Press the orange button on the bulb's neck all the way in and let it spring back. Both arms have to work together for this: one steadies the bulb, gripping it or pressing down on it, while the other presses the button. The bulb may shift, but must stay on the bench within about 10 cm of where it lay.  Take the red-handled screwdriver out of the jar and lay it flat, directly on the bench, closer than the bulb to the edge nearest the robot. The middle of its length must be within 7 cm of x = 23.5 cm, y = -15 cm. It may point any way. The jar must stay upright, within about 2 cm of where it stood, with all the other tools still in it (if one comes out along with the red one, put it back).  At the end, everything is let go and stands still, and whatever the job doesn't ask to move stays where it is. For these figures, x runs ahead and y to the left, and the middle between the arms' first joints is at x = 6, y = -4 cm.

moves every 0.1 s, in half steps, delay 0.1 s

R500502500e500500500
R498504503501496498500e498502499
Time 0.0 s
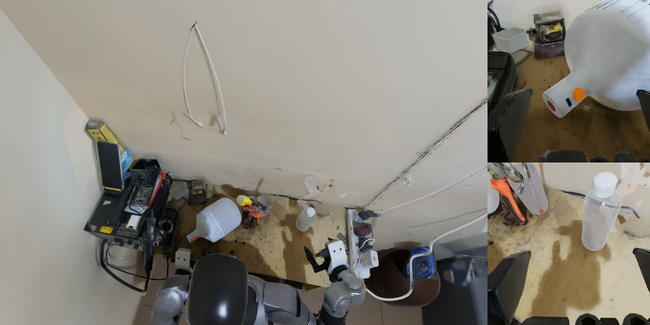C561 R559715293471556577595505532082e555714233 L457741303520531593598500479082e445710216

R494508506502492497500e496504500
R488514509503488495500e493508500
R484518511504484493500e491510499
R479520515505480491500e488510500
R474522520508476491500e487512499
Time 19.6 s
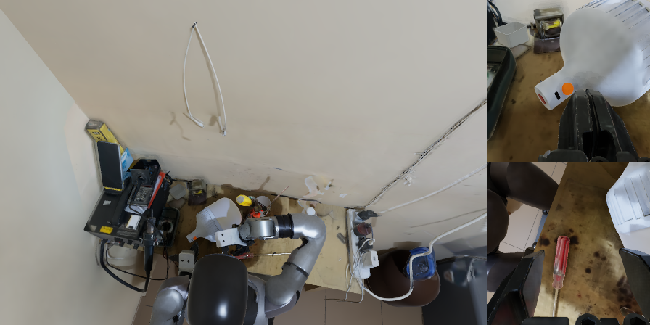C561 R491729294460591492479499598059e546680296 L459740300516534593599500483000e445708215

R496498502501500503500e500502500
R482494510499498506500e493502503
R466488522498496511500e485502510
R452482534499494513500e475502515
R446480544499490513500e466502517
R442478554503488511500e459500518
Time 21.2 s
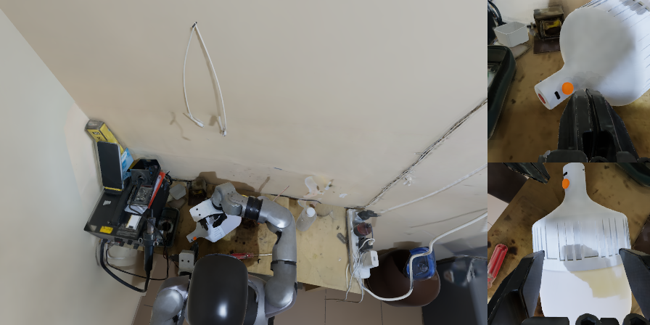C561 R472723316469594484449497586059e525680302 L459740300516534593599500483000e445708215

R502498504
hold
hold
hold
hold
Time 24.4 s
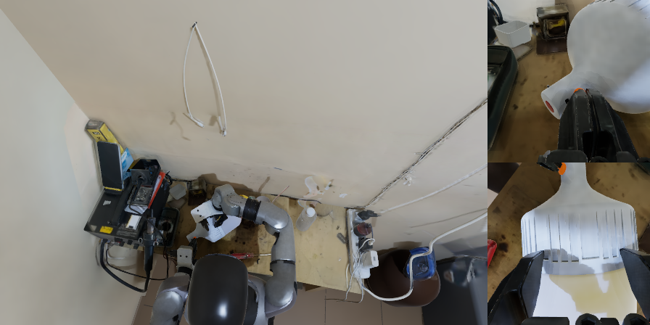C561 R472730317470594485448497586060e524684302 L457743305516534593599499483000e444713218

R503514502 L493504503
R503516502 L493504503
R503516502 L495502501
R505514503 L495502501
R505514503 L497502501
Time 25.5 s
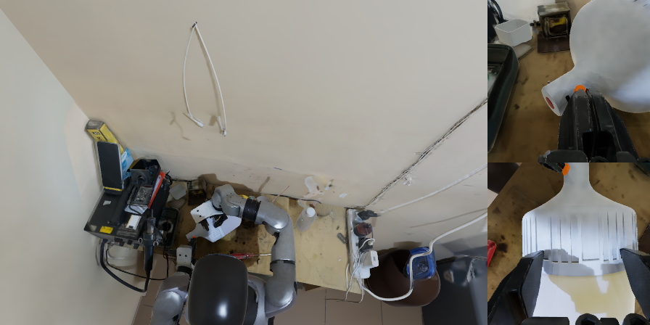C561 R472730317469594485448497585060e524684302 L456744305516535592599499483000e444712218

R505514503
R505514503
R505514503
R505514503 L501496498
R505514503 L502494497
R506510501 L507488492500500500514
R506504501 L512480488503502499506
R506492501 L513474489505504499506
R506482501 L512470491511504497500
R504472500 L509466496514504497517
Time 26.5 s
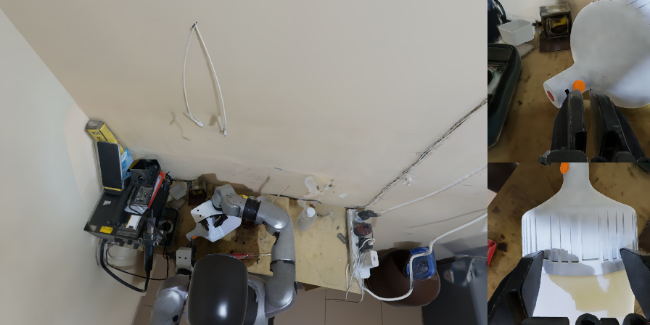C561 R473729317470595487450497586060e524683302 L457741303515534593599500484008e444710216

R500466496 L508466495515506498515
R500464496 L507466497516508496521
R501466494 L507466497516506496514
R499474495 L504480498511504497508
R499484495 L504492498505502499500
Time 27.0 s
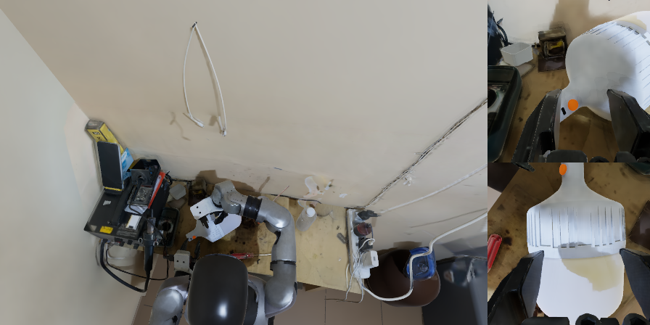C561 R473722318471595487450496586060e524680302 L457734302519524595598500481035e444707215

R500488496
R500490496
R499488497
R499488497e503480499
R499488497e504478498
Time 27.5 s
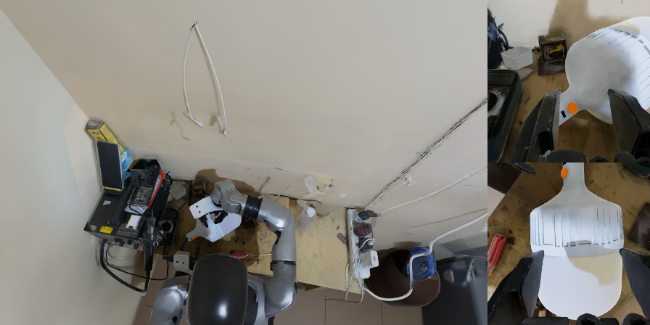C561 R473720317471595487449496586060e524678302 L457734302519523596598500481036e443707215

R500492496
R502498497495504501500 Le490498501
Le490498501
hold
hold
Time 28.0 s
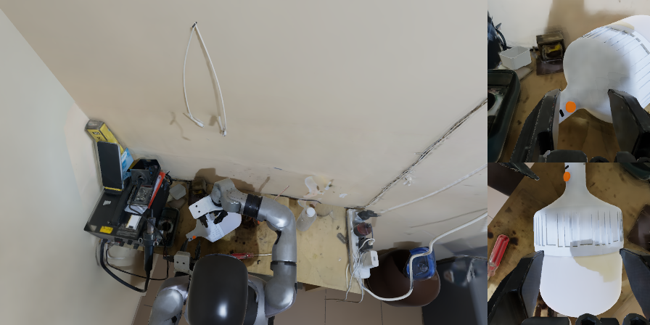C561 R473719317471595486450497586060e525676302 L458734302519523595598500480036e443707215

hold
hold
hold
hold
hold
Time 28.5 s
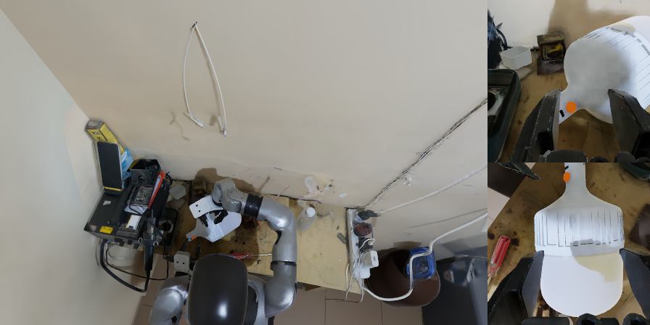C561 R473719317470594485451498587060e525676302 L458734302519523595598500480036e443707215

hold
hold
hold
hold
hold
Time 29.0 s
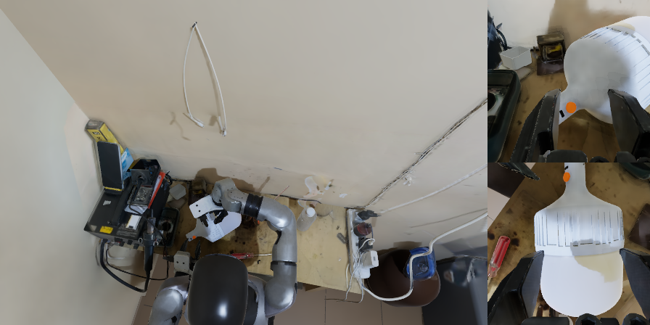C561 R473719317470594485451498587060e525676302 L458734302519523595598500480036e442707215

hold
hold
hold
hold
hold
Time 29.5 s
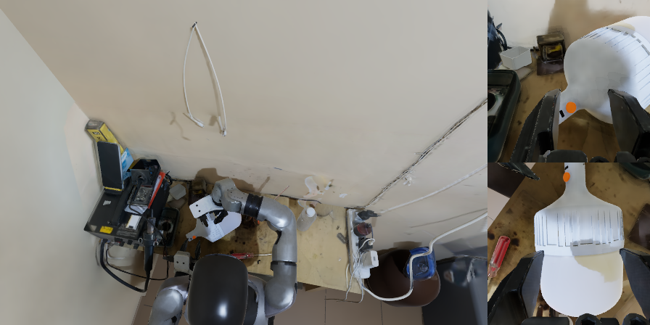C561 R473719317470594485451498587060e525676302 L458734302519523595598500480036e442707215

done
